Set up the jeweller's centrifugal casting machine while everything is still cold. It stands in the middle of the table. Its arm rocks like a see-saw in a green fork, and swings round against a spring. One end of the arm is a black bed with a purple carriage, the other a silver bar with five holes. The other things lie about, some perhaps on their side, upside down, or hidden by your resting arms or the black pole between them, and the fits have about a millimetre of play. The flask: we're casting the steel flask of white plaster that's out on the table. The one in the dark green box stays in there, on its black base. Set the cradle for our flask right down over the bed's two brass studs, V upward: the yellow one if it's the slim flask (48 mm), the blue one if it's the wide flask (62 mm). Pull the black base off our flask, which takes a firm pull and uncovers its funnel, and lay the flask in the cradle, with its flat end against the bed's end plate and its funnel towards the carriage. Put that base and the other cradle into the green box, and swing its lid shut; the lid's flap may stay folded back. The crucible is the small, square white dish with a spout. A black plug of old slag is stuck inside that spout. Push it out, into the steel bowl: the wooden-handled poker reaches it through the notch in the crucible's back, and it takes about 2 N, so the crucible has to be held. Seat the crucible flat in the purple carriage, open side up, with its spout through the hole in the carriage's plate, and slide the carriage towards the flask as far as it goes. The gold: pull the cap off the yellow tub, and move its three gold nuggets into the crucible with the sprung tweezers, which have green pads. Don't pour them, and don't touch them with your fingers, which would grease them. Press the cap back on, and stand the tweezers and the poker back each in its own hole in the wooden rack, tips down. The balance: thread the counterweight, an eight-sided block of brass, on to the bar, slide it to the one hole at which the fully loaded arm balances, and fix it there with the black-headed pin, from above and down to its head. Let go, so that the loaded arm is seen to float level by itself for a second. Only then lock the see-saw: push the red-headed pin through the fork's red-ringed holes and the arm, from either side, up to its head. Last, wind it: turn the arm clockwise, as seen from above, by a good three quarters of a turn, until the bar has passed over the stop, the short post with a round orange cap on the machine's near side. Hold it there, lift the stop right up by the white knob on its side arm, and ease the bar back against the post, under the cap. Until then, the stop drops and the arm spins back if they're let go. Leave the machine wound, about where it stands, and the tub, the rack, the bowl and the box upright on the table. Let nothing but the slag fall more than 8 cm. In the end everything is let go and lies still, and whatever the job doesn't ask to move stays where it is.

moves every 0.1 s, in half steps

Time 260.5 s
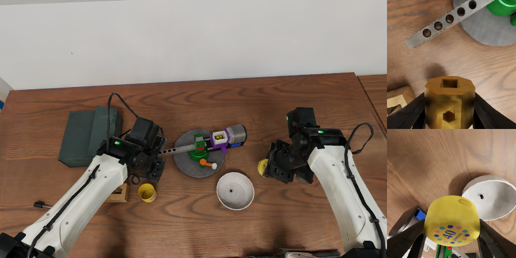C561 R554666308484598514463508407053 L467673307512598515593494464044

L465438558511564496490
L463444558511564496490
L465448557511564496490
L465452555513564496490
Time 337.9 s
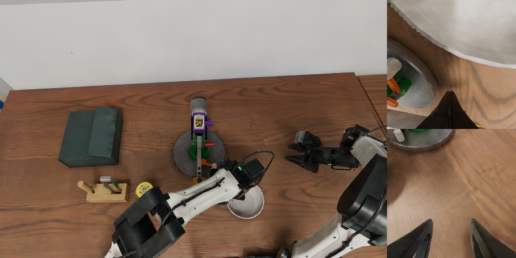C561 R582684325431564534541496591041 L512695299472593524484520403000

L478468500522500500500
L484472501521502498500
L480472498521502496500
L480470498519502495500
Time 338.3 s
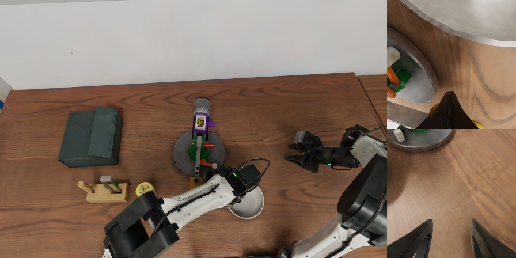C561 R582684325431564534541496591041 L509695298473591531483527405000

L478470498519502497500
L480472498519502497500
L486474499517502497500
L490474500513500498500
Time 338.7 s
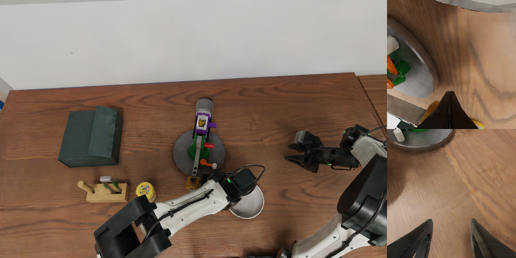C561 R582684325431564534541496591041 L507694298473590535482531407000

L496474501511500498500
L498474502509500498500
L498474502509500498500
L498476502509500498500
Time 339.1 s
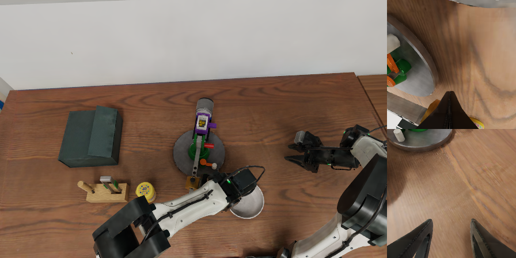C561 R582684325431564534541496591041 L506693298474589537482533407000

L498478502507500497500
L498486502
L498496502
hold
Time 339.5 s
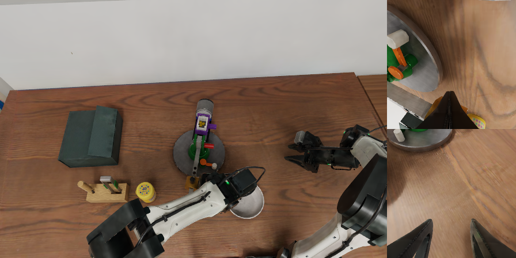C561 R582684325431564534541496591041 L506691298474588539482535408000

hold
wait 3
R469502500498490500500
R438504503498482502500
R416504503496474501500
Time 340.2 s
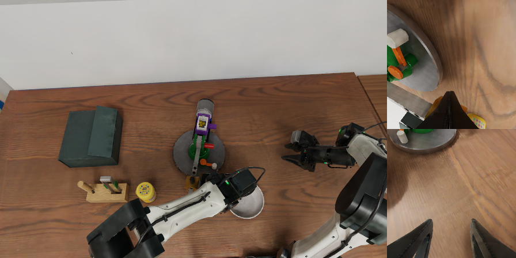C561 R577685325429564530537496593041 L506691298474588539482536408000

R406504501496472501500
R409504499496472501500
R417506499496474501500
R416506494496474501500
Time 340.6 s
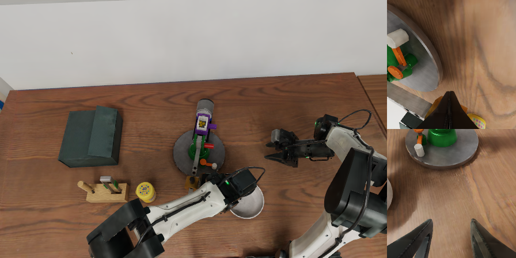C561 R563685326425564518521497598041 L506691298474588539482536408000

R414508490493472503500
R423510490493474503500
R423512488494474501500
R421514487496472501500
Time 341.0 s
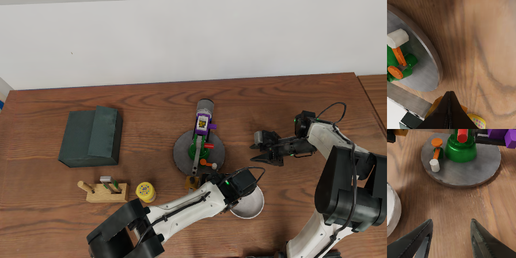C561 R549685324423563504506500600041 L506691298474588539482536408000

R427512486496474499500
R434512485496474499500
R441512489496476499500
R447512492498478500500
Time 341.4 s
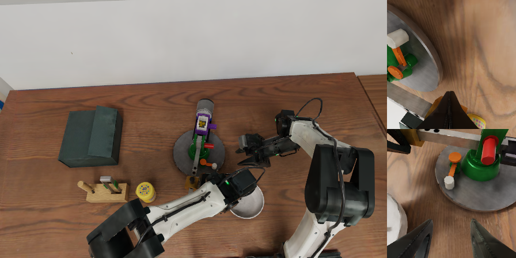C561 R538687321423563491492503600041 L506691298474588539482536408000

R454510497500482500500
R471506503500488500500
R477508506500492500500
R478512506
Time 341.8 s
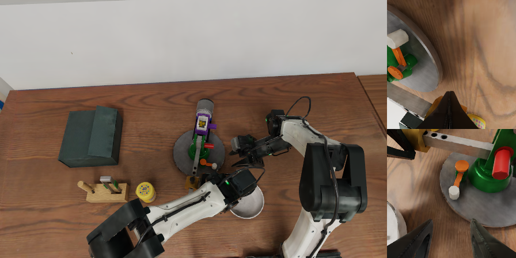C561 R534687319423563486485504599041 L506691298474588539482535408000

R477514506
R477516504
R480518500496498499500
R480520496494498501500
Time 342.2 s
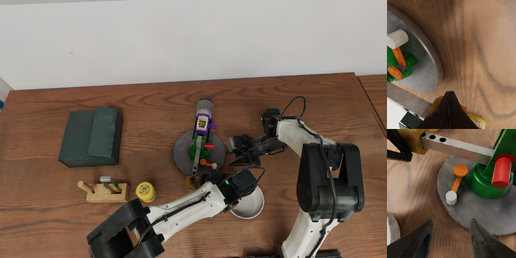C561 R531688320424563486483501599041 L506691298474588539482535408000

R479522494494498501500
R485520495
R487516493494502501500
R491516494494502501500
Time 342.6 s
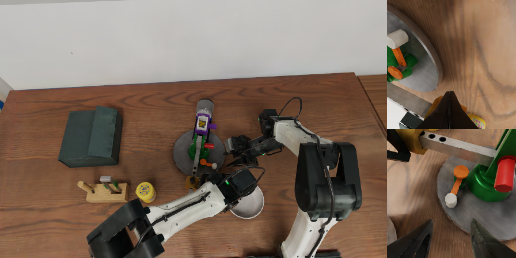C561 R530689320424563486482501598041 L506691298474588539482535408000

R493514495492502500500
R493510495494500501500
R493510497494500501500
R493510497
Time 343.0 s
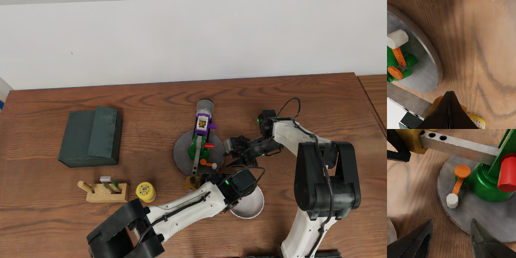C561 R529690320424563485482503598041 L506691298474588539482535408000

R496506499
hold
hold
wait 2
R482510499502502500500
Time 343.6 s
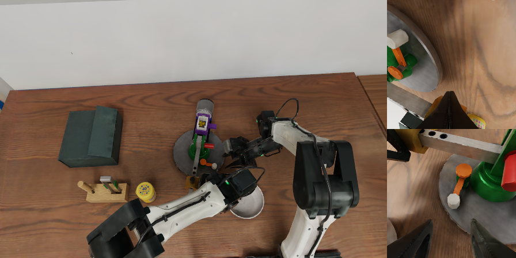C561 R528691320424563485483503598041 L506691298475588539482535408000

R470520498504502501500
R470520488
R474516487496502501494
R479514492496504501494
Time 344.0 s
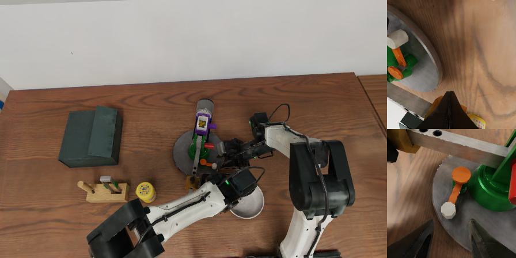C561 R524695320424563486482500598038 L506691298475588539482535408000

R479514490
R484514489
R487514492
R487514492
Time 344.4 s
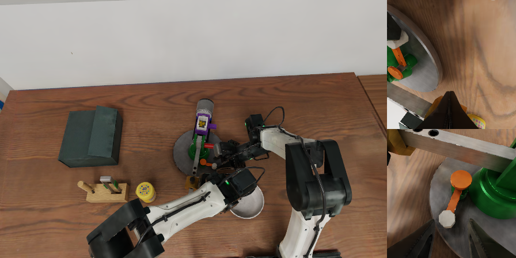C561 R521697320424563487483501599036 L506691298475588539482535408000

R487512492
R486512489
R489510492
R493508493
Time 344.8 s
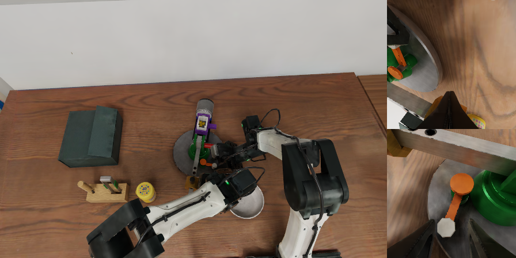C561 R519698319424563486483501599036 L506691298475588539482535408000

R497506493
R499504494
R499502494
R499502494
R499502494
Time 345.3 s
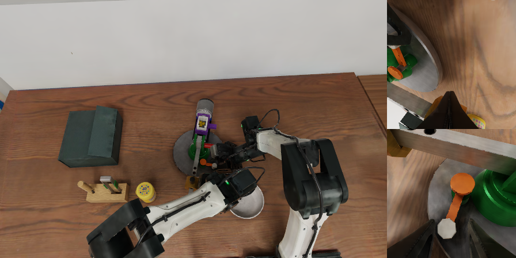C561 R519699319424563486484502599036 L506691298475588539482535408000

R501502496
hold
hold
hold
R500500498502498500473
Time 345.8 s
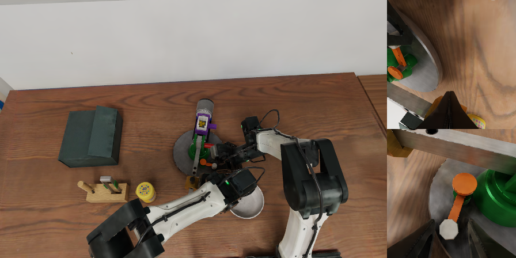C561 R519699318424563486484503599029 L506691298475588539482535408000

R500502498502498500473
R502500500502498500487
R502500502504498501492
R502500502504500501492
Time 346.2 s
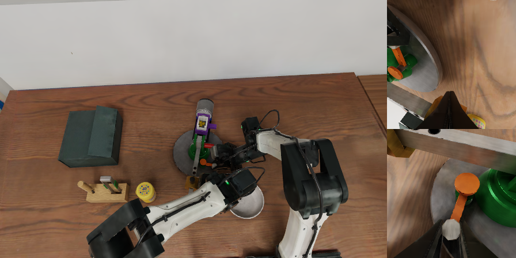C561 R519699318423563485484503599018 L506691298475589539482535408000

R502500502504500501492
R502490502
R502482502
R502472502
R501464504
R501456504
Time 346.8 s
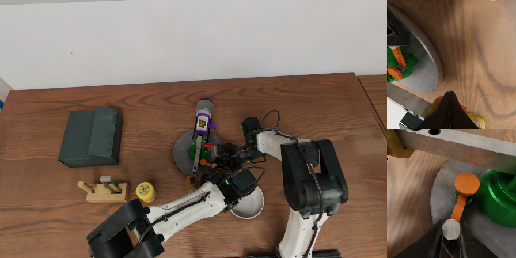C561 R519698318423562486484503599018 L506691298475589539482535408000

R501448506
R501446506
R501446506
R501456506
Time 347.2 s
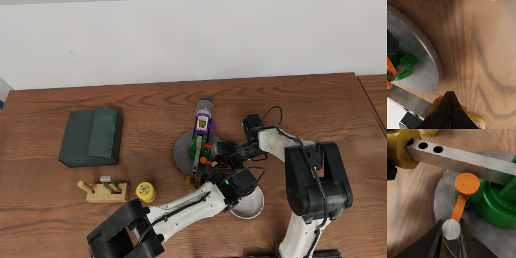C561 R519694318423562485484503599018 L506691298475589539482535408000

R501464506
R501470506
R501470506
R501470506
R501470506
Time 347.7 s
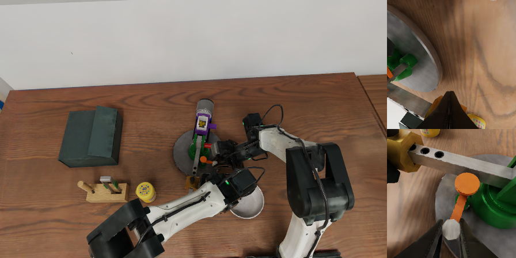C561 R519692318423562485484503599018 L506691298475589539482535408000

R501478506
R501486506
R501492504
R501492504
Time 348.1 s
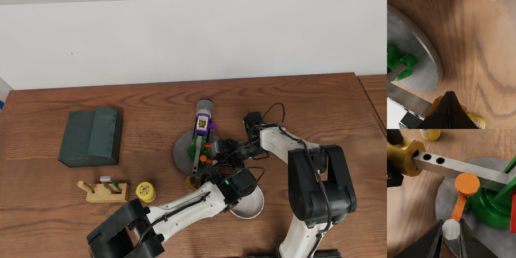C561 R519691318423562486484503599018 L506691298475589539482535408000

R501494504
R501494504
R501496504 L512500502
R501496504 L524498504
R499494504 L535498507
R499496504 L541500508
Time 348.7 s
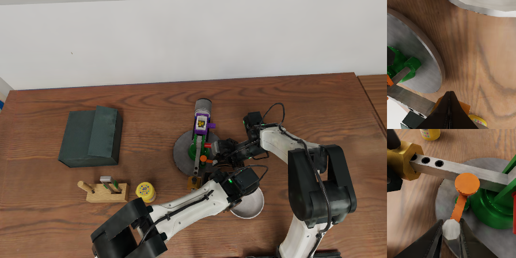C561 R519691318423562486484503599018 L509690299475589539482535408000

R501496504 L532504504
R501496504 L528504503
R499496504 L524504504
R501496504 L528504505
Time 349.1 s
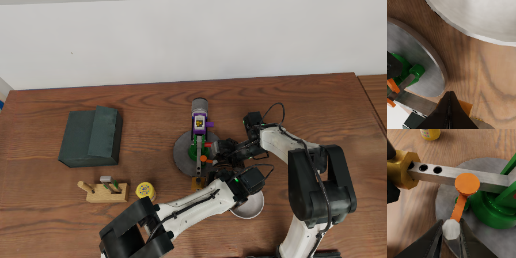C561 R519691318423563486484503599018 L512691299475589539482535408000

R500496502 L528504505
R500496502 L528502505
R500496502 L526502505
R500496502 L522504502
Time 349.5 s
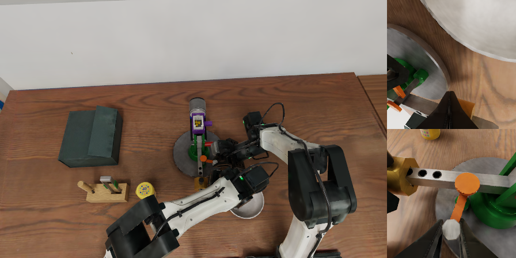C561 R519691318424563486484503599018 L514690300475589539482535408000

R500496502 L518504501
R500496502 L516504499
R500496502 L514502499
R500496502 L514502499
R500496502 L514502501
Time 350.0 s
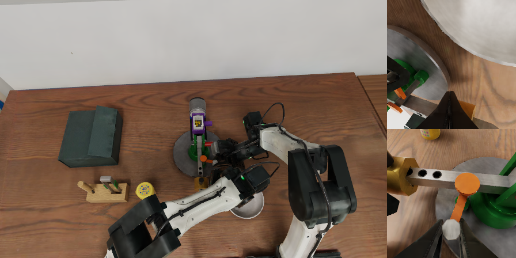C561 R519691318424563486484503599018 L515691301474589539483535408000

R500496502 L514502501
R500496502 L510504500
R500496502 L504502499
R500496502
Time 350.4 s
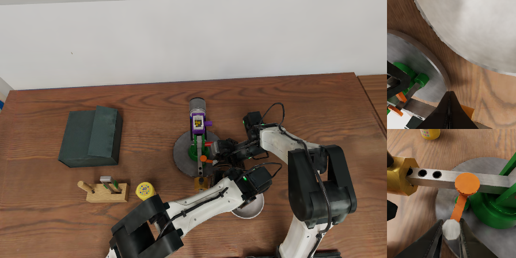C561 R519691318424563486484503599018 L516691300475589539483535408000

R500496502
R500496502
R500496502
R500496502
R500498502500500500527
R498500500500500500527
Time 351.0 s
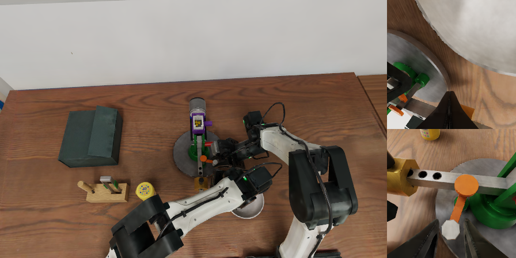C561 R519689318423563487484500599035 L516691300475589539483536408000

R500504500498500500516
R499518496492502499500
R520506500492502499500 L499486486
R540492501490504498500 L499470473
